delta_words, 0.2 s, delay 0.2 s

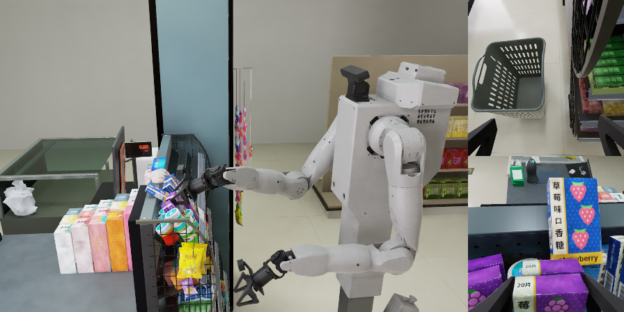R -235 699 1449, -88 46 7, 4 -8 100, 59. L 15 1007 1250, -77 62 -16, -9 14 99, 89. Base. Camera 846, 0 34 94, 100 0 0

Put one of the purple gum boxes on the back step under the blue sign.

R left 6 down 2 tipaway 0 close 18 B500500500
